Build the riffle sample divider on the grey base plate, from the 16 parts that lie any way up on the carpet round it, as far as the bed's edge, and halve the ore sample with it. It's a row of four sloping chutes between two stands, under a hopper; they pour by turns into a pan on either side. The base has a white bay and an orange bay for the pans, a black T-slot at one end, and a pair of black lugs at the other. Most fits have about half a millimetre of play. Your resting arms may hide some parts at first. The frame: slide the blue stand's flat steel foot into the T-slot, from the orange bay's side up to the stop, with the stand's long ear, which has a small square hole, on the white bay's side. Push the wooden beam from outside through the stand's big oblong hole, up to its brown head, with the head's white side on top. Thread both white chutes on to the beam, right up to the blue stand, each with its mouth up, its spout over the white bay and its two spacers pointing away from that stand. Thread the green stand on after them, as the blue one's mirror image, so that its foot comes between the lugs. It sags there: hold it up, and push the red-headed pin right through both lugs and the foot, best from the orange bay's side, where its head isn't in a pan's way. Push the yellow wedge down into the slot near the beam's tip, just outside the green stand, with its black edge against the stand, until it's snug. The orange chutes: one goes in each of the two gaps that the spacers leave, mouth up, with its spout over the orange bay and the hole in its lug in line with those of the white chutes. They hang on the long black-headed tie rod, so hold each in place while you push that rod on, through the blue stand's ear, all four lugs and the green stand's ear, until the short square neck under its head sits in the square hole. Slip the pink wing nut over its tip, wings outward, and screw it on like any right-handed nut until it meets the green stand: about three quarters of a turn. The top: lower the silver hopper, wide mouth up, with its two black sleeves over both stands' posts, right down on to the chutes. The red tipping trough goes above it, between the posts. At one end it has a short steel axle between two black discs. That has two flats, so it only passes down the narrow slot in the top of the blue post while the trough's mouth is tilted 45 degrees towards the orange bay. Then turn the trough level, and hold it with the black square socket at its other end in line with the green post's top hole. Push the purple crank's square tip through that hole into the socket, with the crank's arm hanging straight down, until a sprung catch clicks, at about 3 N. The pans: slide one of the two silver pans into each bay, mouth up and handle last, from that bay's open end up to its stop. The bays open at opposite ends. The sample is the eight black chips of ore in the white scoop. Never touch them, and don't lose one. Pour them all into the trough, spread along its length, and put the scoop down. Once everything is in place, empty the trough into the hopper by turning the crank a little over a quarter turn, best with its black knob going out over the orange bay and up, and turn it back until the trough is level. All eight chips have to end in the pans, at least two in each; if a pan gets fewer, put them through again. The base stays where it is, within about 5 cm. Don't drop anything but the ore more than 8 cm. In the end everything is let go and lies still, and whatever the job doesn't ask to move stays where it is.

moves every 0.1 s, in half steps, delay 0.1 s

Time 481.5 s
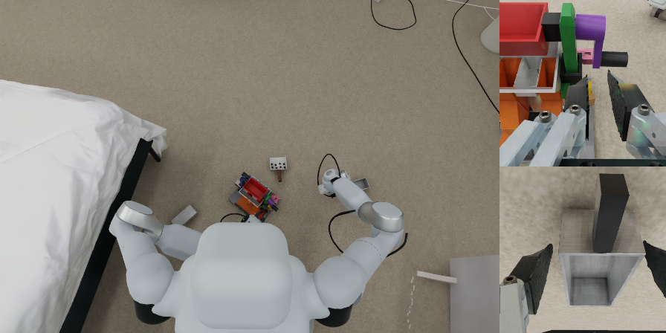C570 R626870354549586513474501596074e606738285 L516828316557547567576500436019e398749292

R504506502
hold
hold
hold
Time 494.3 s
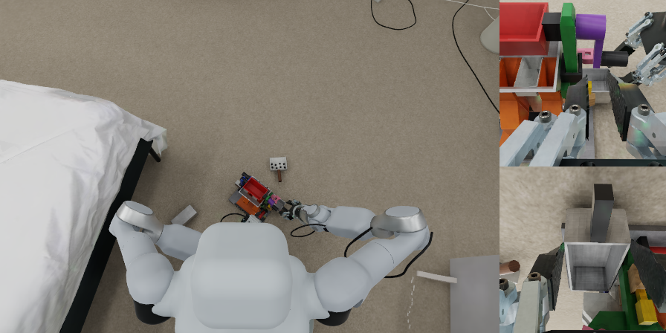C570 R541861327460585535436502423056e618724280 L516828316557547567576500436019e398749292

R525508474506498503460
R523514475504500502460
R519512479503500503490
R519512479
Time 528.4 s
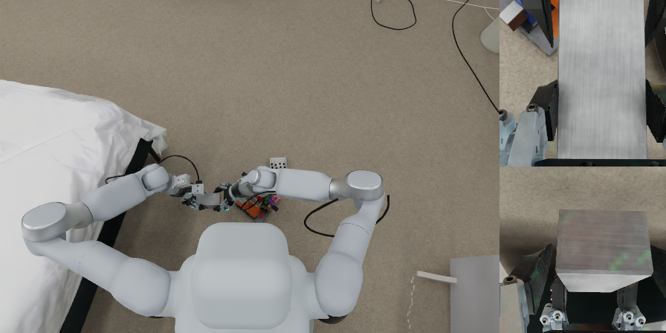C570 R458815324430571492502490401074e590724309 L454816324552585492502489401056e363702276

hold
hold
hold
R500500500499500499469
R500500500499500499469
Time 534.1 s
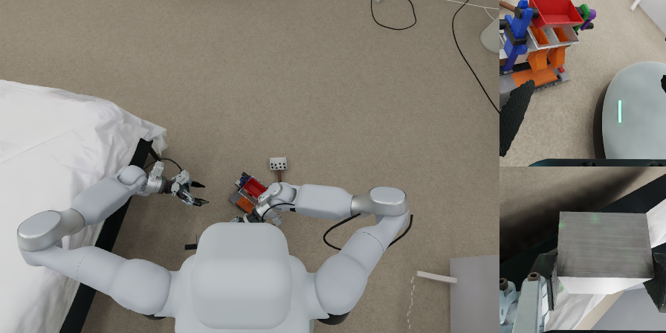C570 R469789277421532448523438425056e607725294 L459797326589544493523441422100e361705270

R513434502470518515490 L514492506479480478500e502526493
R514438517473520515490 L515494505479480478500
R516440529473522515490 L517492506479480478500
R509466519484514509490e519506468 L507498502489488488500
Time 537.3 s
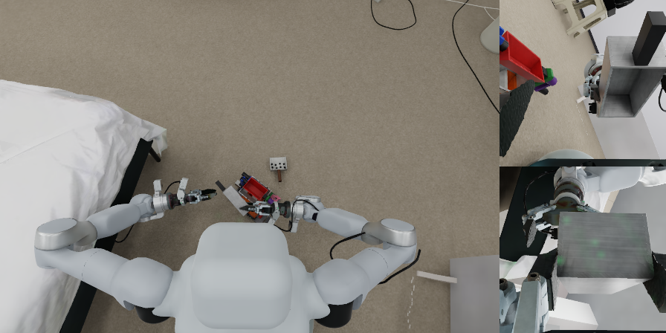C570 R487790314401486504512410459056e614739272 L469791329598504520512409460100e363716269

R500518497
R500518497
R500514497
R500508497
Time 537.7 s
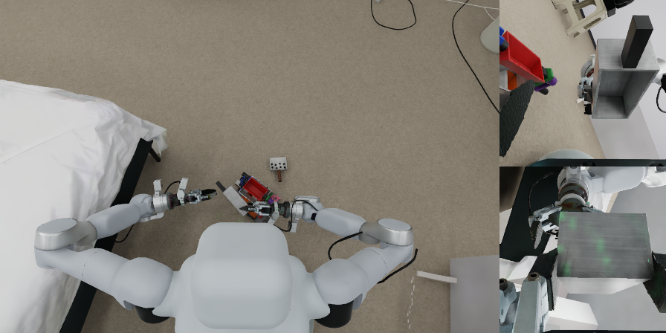C570 R487792315401486504512410458056e613740273 L469791329598504520512409460100e363716269

R502506496
R500504494
R500504494
R500504497
hold
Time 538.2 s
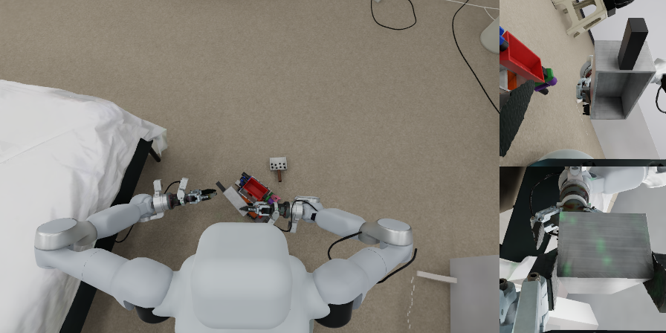C570 R487793315401486504512410459056e613740273 L469791329598504520512409460100e363716269

hold
hold
hold
L506504494500500500460
L512508486500500500460
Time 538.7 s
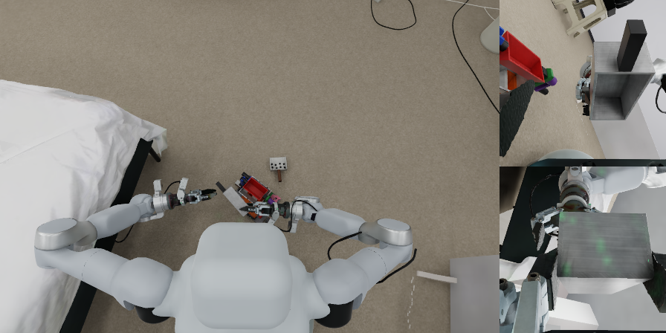C570 R487793314401486504512410459056e612740273 L469791329598504521513410459092e363716269

L517510481499500501460
L522510477499502501460
L520510475499502499460
L519512476499500499472
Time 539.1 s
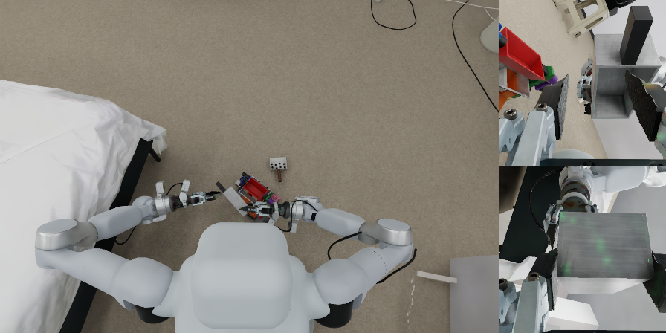C570 R487793314401486504512410459056e612740273 L472792326598504521513410459033e363717269

L518512475499500499487
L519510476
L532514475
L539514474
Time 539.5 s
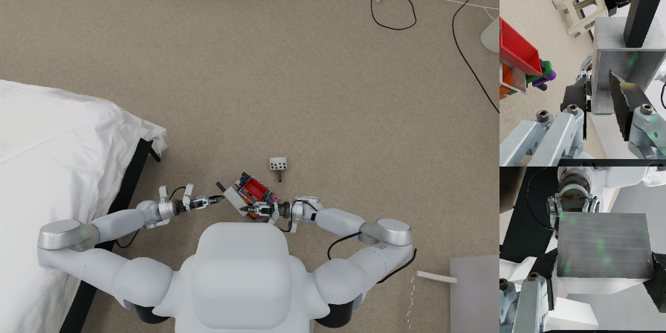C570 R487793314401486504512410459056e612740273 L476794323597504522513410459021e364719269

L536510474
L530506485
L527504494
L524502496
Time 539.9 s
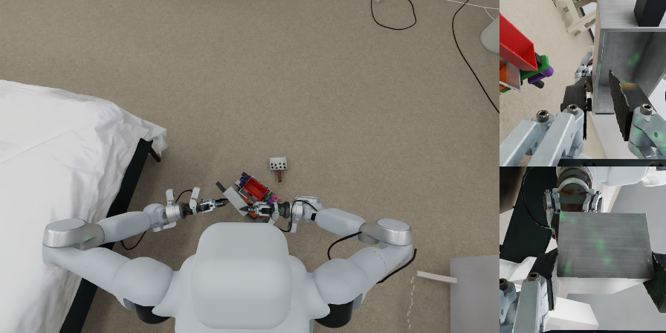C570 R487793314401486504512410459056e612740273 L482796321598504521513410459021e365721270

L520502498
L514502498
L514500498e502510496
L517500500e502512496
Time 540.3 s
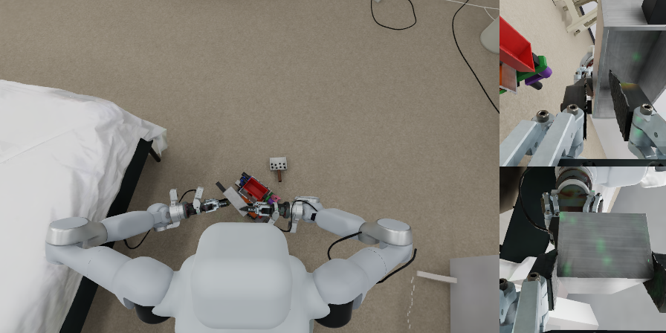C570 R487793314401486504512410459056e612740273 L484796321598504521513410459021e366723272

L518500499
L516500496
L509500495
L504500496
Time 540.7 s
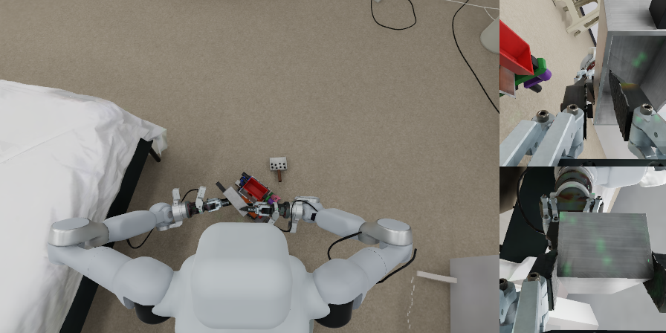C570 R487793314401486504512410459056e612740273 L486796322598504521513410459021e366724271

L504500496
L504500496
L503500497
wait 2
L500500497500500500480
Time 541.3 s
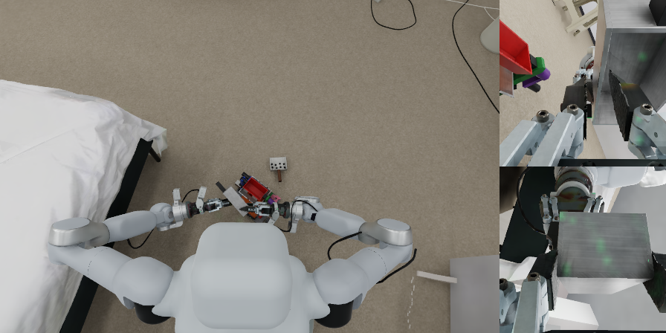C570 R487793314401486504512410459056e612740273 L487796322598504521512410459021e366724271

L501500499500500500480
L500500500500500500489
hold
hold
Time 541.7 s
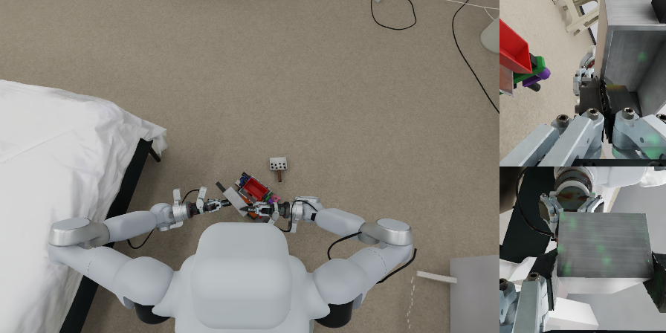C570 R487793314401485504512410459056e612741273 L487796321598504521513409459003e366724271

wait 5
R500500500500502500518
R500500500500502500518
R501500499499500501514
hold
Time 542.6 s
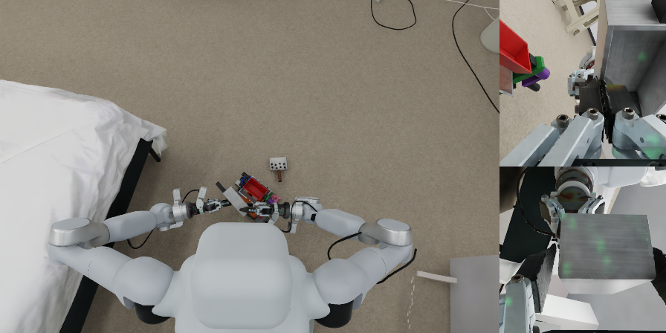C570 R487793314401485504512410459072e613741273 L487796321598504521512409459003e366724271

hold
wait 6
R521504499
R542506498
R537510501
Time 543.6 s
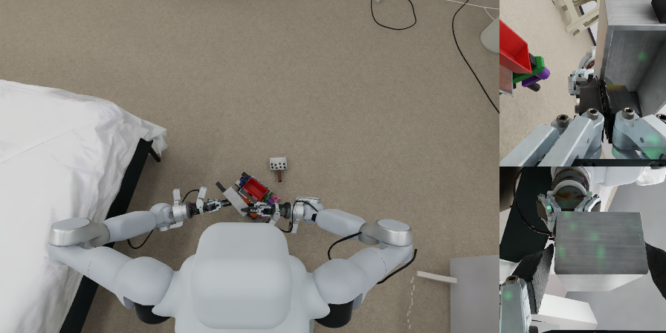C570 R491793314401484504513410459072e613740272 L487796321598504521512409459003e366724271

R530510499
R528506495
R530510497
R523508498
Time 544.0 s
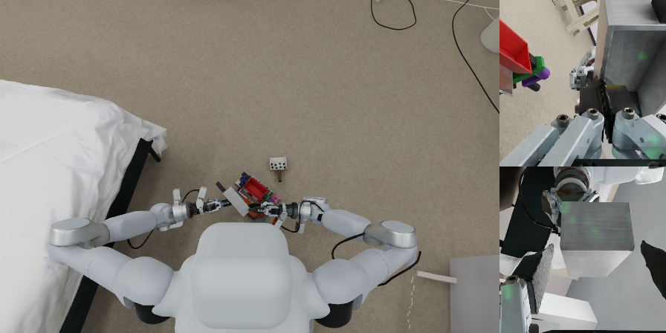C570 R496794314401484504513410459072e615739271 L487796321598504521512409459003e366724271

R518506496
R517506498
R517508498
R517506498
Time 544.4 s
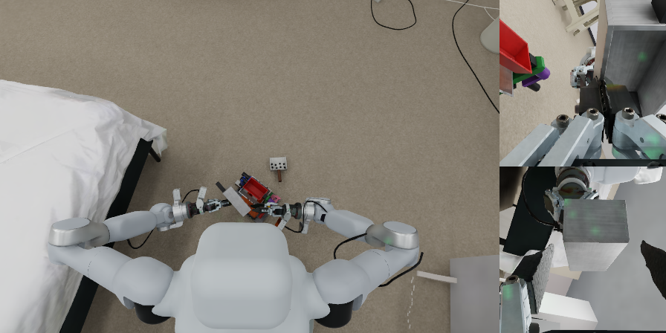C570 R499794314401484504513410459072e616738270 L487796321598504521512409459003e366724271

R517506498
R510506496
R504504496
R502502496
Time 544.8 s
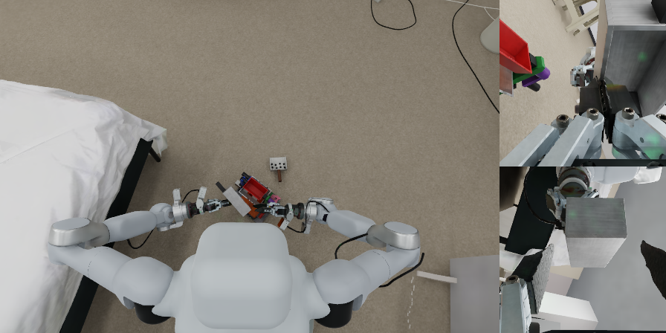C570 R501795314401485504512410459072e616737270 L487796321598504521512409459003e366724271

hold
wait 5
R494510503496504493529 L473486495499500501498
R491520505490510487529 L448470492
R489518503485510487520 L437464488497498503498
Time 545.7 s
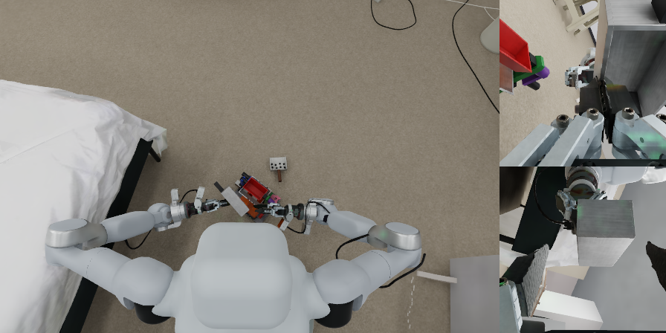C570 R501798315401490508506408462095e617736269 L481794321598505522514409460003e364721269

R492510497489506491506 L462474489
R489516500488510487500 L476500501486498508498
R484530507481516480500 L477520514473494518498
R480530499478514480500 L477530522470490520498
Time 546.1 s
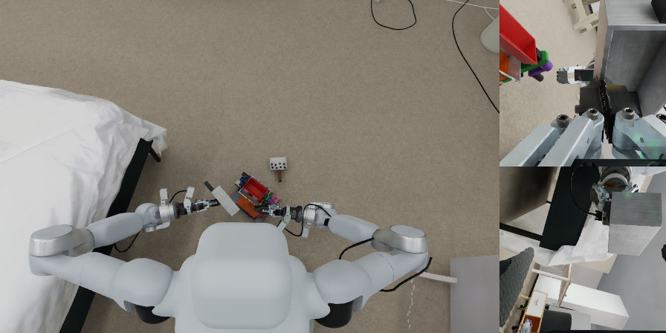C570 R499804316402504518491404473100e620733266 L473794322596516524522407471003e361714264

R479528501478514480500 L490532521470492520498
R480528502477516478500 L494536520468492519498
R479526501478516480500 L491534525471490519498
R477526499478516480500 L491536525471492519498
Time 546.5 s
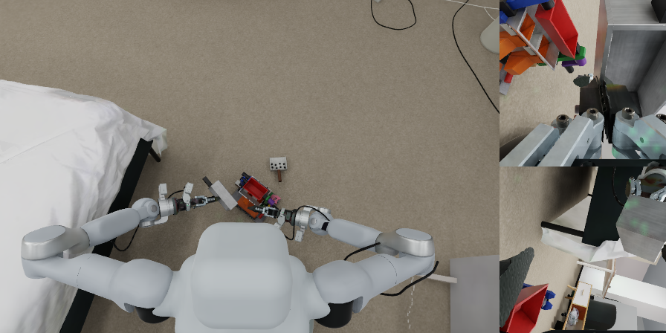C570 R496811317407524527473404491100e622731264 L471803326590536525538408496003e360711263

R477528502479516478500 L492534527471492519498e503506506
R479526504479516478500 L492534527470492520498e505510511
R477524505478516480500 L492534527470492520498
R474522508479516481500e487520504 L492536527471492519498
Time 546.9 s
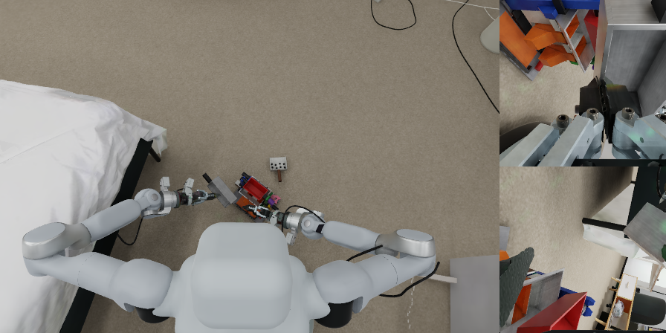C570 R493820318417546532456411512100e621732264 L468811330581555519551417520003e361712266

R474522511481516480500e483526508 L491536531471490519498
R474524508479516478500 L488538531470490520498
R473524506479516478500 L489536532470492520498
R474522511481516480500 L489538532471492522498
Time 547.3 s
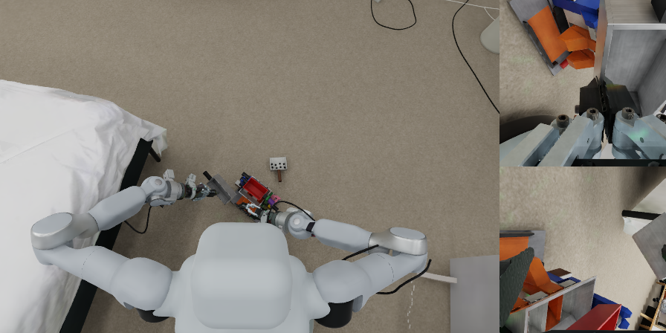C570 R490828319431565533444424532100e617737267 L466820335571570510560433543003e364714274

R476524512481516480500 L486540532471492522498
R476526512481516480500 L485542531471492522498
R474524513481516480500 L484542532471490522498
R478528515479516478500 L489538532470488518498
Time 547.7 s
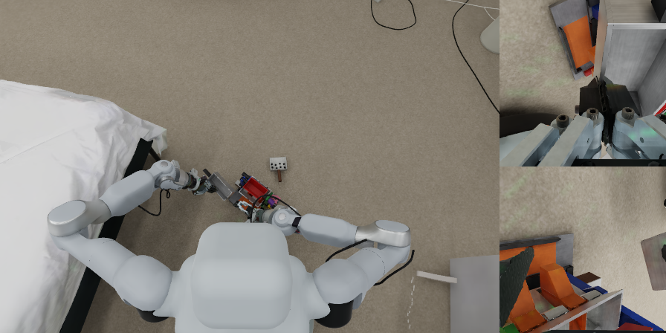C570 R486834319447580529437440550100e609744275 L463828340558582497568454557003e373726281

R481530518479518478500 L491542531467484518498e588668474
R487516515490510487500 L488544534464482517498e600628507
R493500513 L489542535467482518498
R503500509e499510490 L486554532470486520498
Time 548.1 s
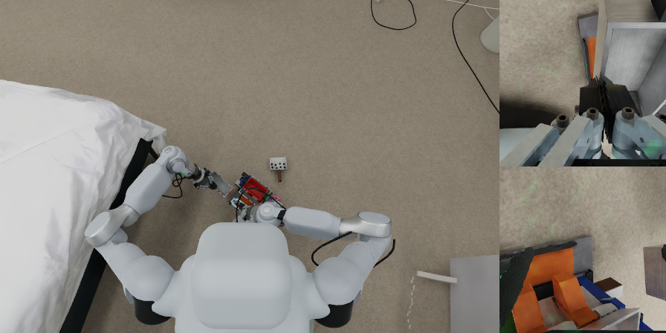C570 R484838320457587525436451559100e601749280 L462837345546587480567480571003e389749282

R501500507e499510487 L491564528470488520498
L493544513480492514498e566522537
L497546500490496507498e546526508
R501500504 L506560494494496503498
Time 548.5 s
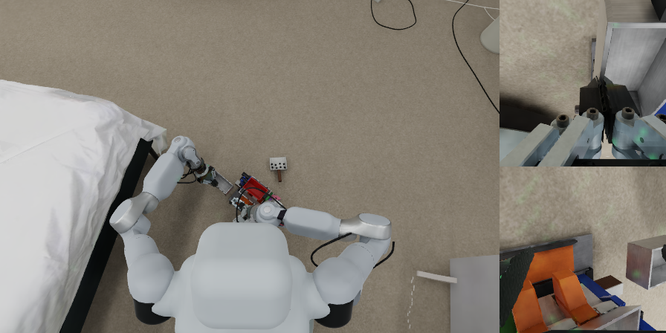C570 R484838321457587525436451559100e601749279 L461846349539587470565497576003e402754290

L513566488494496503498
L507554487
L509542492e535518500
L510534493e535518500
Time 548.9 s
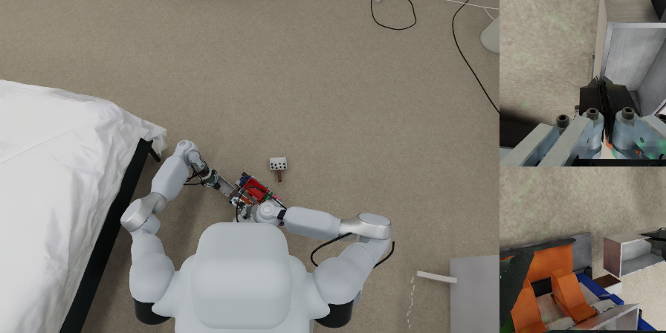C570 R484838321457587525436451559100e601749279 L463857347537588469564500577003e409757291

L516526493
L509522497
Re499510490 L507520496
Re497510489 L507518496
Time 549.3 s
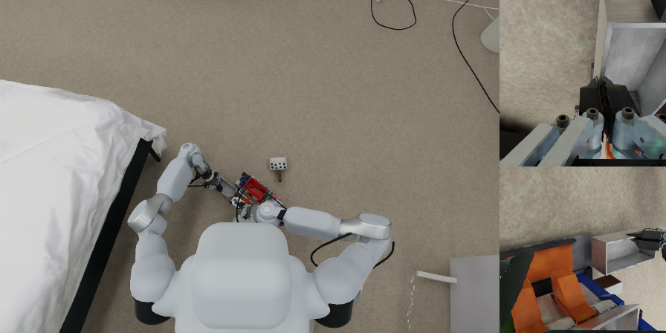C570 R484838321457587525436451559100e601750279 L466862346538587469563499577003e413759291

L506516497
L506514497
L506514497
L504510499
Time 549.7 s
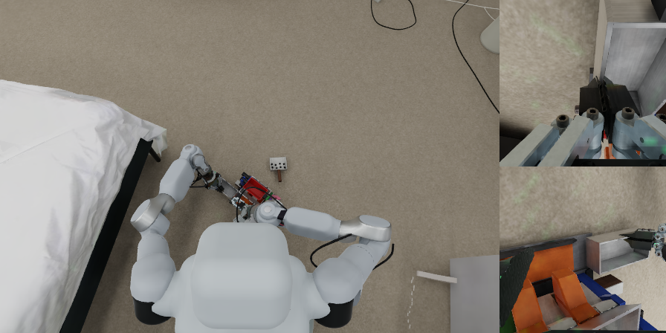C570 R484838321457587525436451560100e601750278 L467864346538587469563500577003e415759292

L501506499
hold
hold
hold
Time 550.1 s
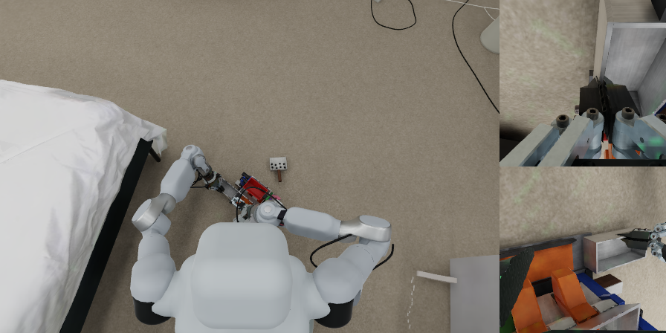C570 R484838321457587525436451559100e601751278 L467865346538587469564500577003e416760292

hold
L507502496
L513502493
L519502491499502499498
L519502491
L516502491
L513502490
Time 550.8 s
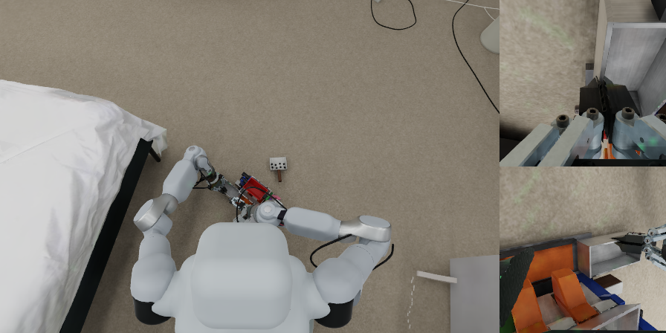C570 R484838321457587525436451559100e601751278 L471865345538587468564500577003e417760292

L514502489
L514502489
L510502493
L510502493
